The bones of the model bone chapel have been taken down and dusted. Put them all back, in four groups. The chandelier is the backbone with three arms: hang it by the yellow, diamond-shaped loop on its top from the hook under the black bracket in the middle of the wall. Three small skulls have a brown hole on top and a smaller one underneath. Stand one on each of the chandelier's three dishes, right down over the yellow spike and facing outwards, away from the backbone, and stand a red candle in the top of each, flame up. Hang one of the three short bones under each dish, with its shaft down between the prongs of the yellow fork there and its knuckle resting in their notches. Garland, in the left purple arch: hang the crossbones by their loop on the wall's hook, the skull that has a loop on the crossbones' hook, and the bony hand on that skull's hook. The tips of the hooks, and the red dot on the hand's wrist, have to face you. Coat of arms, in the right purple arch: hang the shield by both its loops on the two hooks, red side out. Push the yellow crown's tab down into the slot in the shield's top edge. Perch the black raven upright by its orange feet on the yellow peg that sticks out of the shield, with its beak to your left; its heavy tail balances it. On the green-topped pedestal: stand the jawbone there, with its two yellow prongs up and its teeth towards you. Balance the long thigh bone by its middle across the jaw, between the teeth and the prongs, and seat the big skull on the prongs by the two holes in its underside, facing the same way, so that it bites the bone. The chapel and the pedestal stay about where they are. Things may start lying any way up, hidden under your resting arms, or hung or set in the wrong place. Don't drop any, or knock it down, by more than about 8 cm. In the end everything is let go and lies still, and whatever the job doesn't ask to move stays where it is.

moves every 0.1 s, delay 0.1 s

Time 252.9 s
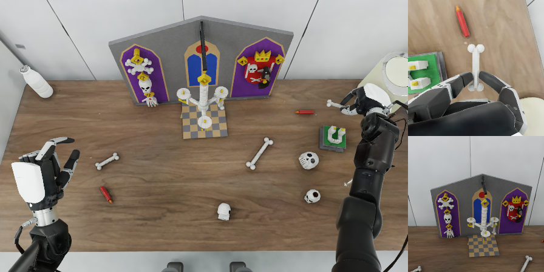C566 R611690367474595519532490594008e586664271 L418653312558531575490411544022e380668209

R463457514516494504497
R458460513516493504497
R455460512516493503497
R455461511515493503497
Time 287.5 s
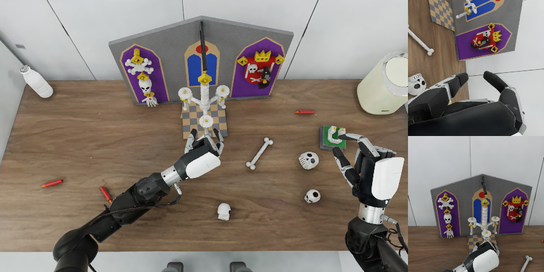C566 R578648312458537583512412545023e618663210 L497680334498528596600501502048e416683255

L492482475
L495489477493500499500
L499494481486499499500
L503499483483499500500
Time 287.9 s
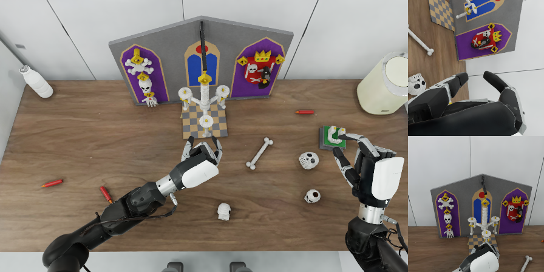C566 R578648312458537583512412545023e618663210 L496677326497538592600501503048e412682253

L505499485483499500500
L507501484483500501500
L508500485483501501500e497483521
L510499484483502501500e496479526
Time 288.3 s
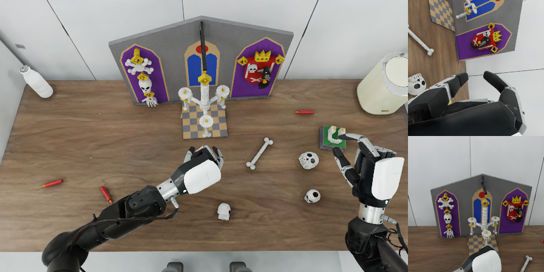C566 R578648312458537583512412545023e618663210 L498681319496563578600502503048e412681255

L509498485485502502500
L507500486485502502500
L508501485483502501500e501480524
L508501487483501501500e500476526
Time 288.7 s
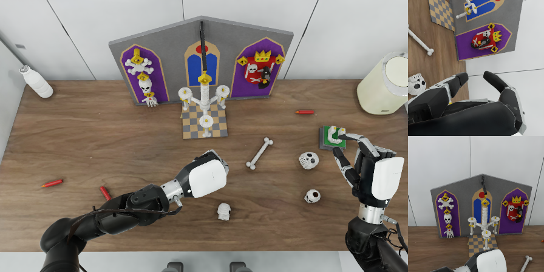C566 R578648312458537583512412545023e618663210 L501683312497581558600504499049e412675263

L508499489484501502500
L506501492484500502500
L507501492483499501500
L508501492483499501500e506479521
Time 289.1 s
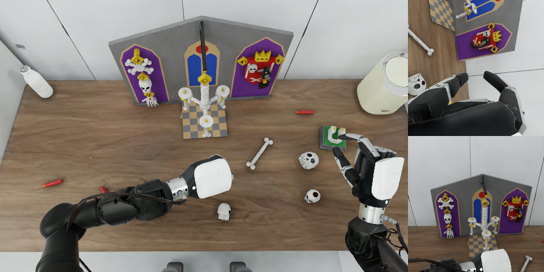C566 R578648312458537583512412545023e618663210 L503685305495593536600507496049e414668270

L508501492483499501500e505477521
L506502493483499502500
L506503493483498502500
L506503492482498502500
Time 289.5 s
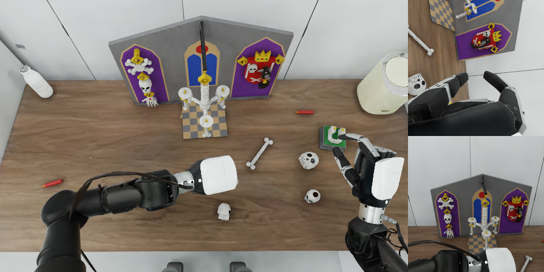C566 R578648312458537583512412545023e618663210 L506687301493599510600507495049e417663276

L509502490482498501500
L508502491483498501500
L508503491482498501500
L508504489481499502500
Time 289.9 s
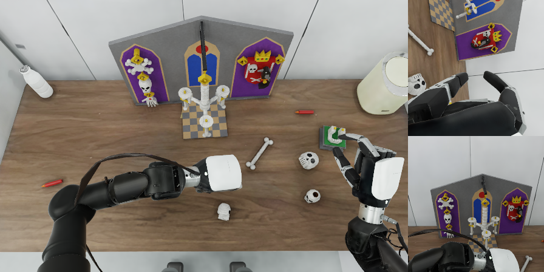C566 R578648312458537583512412545023e618663210 L509689295492598484600507494049e421662279

L508504490482499502500
L506502495490499501500
L504502496492499500500e503494505
L504503493490500500500e502494505
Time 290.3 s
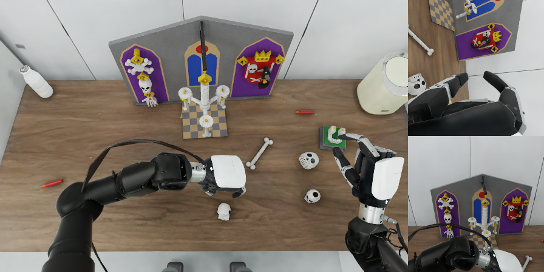C566 R578648312458537583512412545023e618663210 L511690291491593466599507493049e424662280

L503504495491500501500
L502504497493500501500
L502503495494501501500
L503503494494501500500
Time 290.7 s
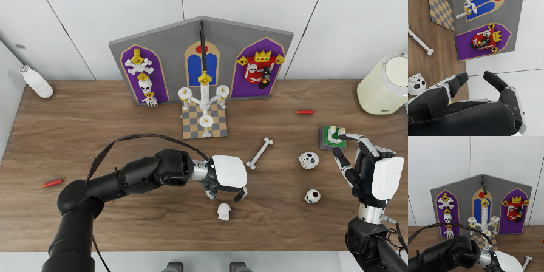C566 R578648312458537583512412545023e618663210 L512692289490589456599507492049e425661281

L502504494494501500500
L502503495495501500500
L501502498e501496503
Le500495503
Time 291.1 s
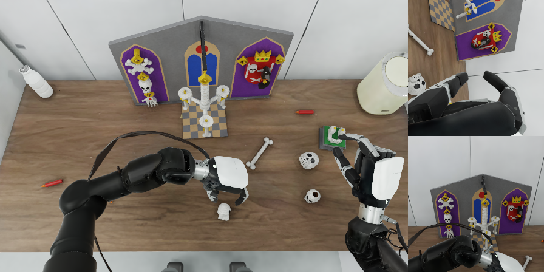C566 R578648312458537583512412545023e618663210 L512693287489586450599507490049e426661281

hold
hold
hold
hold
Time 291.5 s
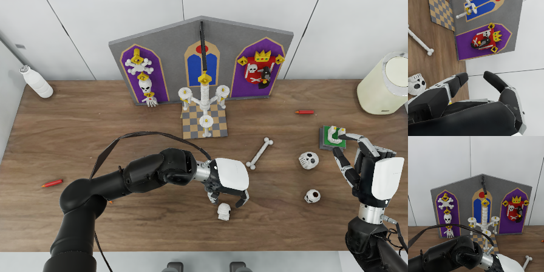C566 R578648312458537583512412545023e618663210 L513693287488586450599507489049e426661281

L499509497
L498517494
L498516494
L497516493
L498514495
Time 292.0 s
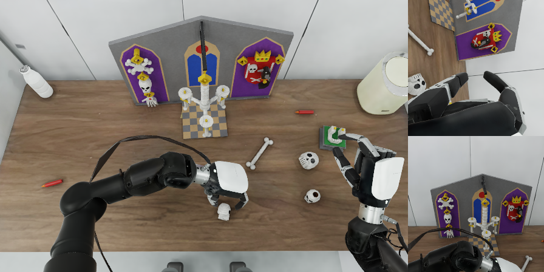C566 R578648312458537583512412545023e618663210 L513697285489586451599507489049e426663280

L498513495
L498511495
L498510496e497500499
L498510497e497499500
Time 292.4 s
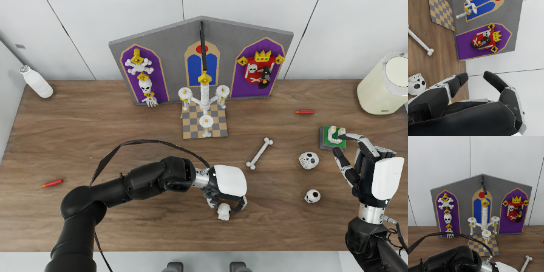C566 R578648312458537583512412545023e618663210 L513701284490586450599506489049e425665278

L497510498
L498509498
L499507499
L499505498
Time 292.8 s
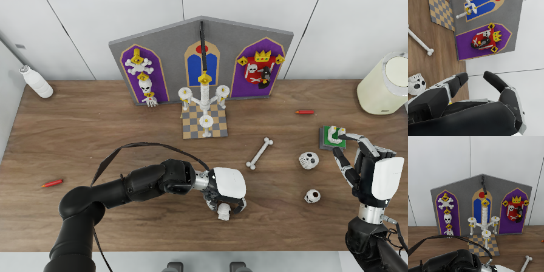C566 R578648312458537583512412545023e618663210 L512703283489586450599506490049e424665278

L499502499
hold
hold
L499501499500500501460
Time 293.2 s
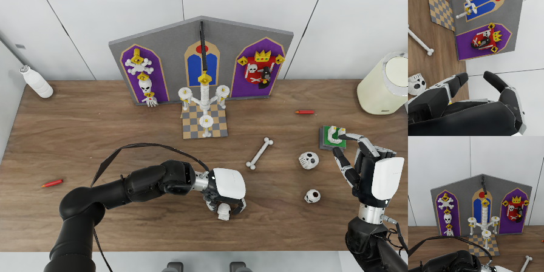C566 R578648312458537583512412545023e618663210 L512704283489586450599507490049e424665278

L499501500500500501460
L499501500500500500469
L500501500500500500472
L500500500500500500472
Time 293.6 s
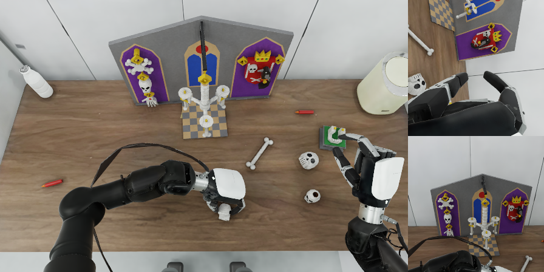C566 R578648312458537583512412545023e618663210 L512704283489586450599507490035e424665278

L500500500500500500472
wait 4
L500486499
L500472499501501500490
L509465504508502501490
L519465510516502502490
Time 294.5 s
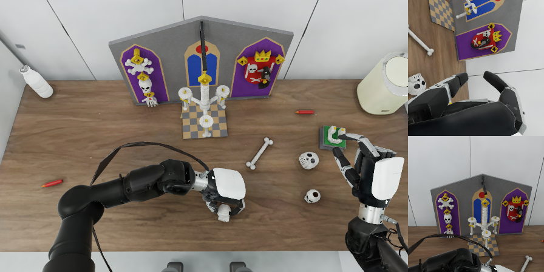C566 R578648312458537583512412545023e618663210 L512698283487587452599509490035e425662280

L520470515519500504490
L520473514520500503490
L514477519520498504490
L510479522519497504490
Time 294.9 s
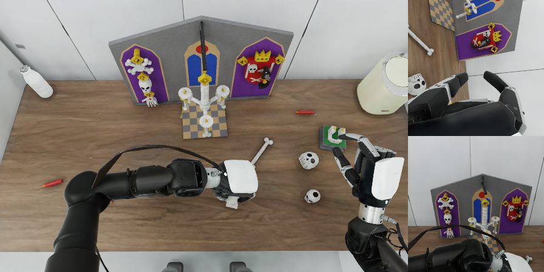C566 R578648312458537583512412545024e618663210 L518689291484596476599516497035e431655286

L506481527518495504490
L503482531518494504490
L502489518511497503490
L501489518510497502490
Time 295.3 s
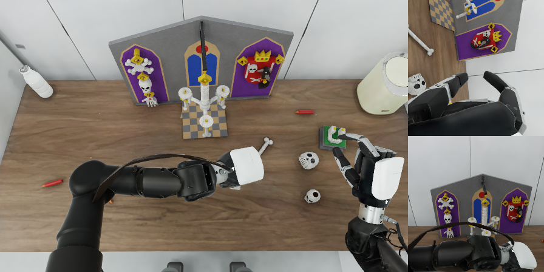C566 R578648312458537583512412545024e618663210 L519683302480598497598520509035e435649289

L500487526512495502490e507498502
L499488524511495501490e506501500
L501487523510495500490
L499486527512494500490
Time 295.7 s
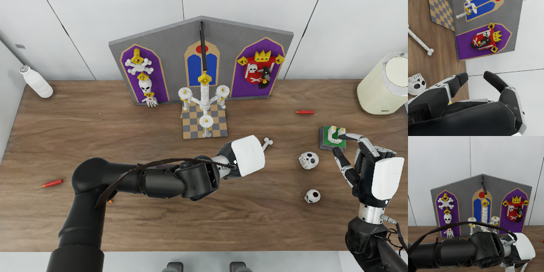C566 R578648312458537583512412545024e618663210 L518678311479597511597519518035e437647290

L498488524510494501490
L498486525511494500490e506504499
L499483528513494500490e508507498
L500487523510495499490
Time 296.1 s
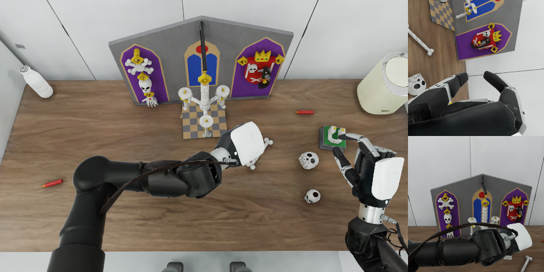C566 R578648312458537583512412545024e618663210 L517672323477593527594515530035e438647291

L499485525511495500490
L498479533515493500490
L497475537517492500490e510507498
L498473536518493499490e512512496
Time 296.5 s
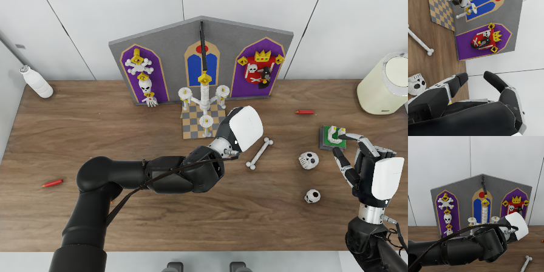C566 R578648312458537583512412545024e618663210 L515664335473586544591508541035e440648290

L499476532516493498490
L498479531516493499490
L497477531517493501490
L497477529517492502490e516512495
